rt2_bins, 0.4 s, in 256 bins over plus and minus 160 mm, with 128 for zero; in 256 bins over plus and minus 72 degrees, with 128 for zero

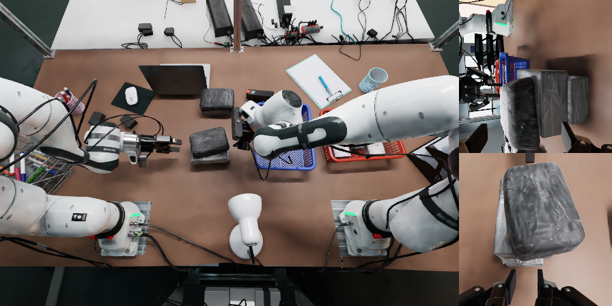R 313 21 134, -2 47 -88, 100 4 0, 30. L 300 268 121, 4 -94 -35, -2 34 -94, 88. Camera -11 34 933, 32 2 -95, 0 -100 -2

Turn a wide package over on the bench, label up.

0 140 128 124 128 128 135 170 124 111 123 128 128 131 0
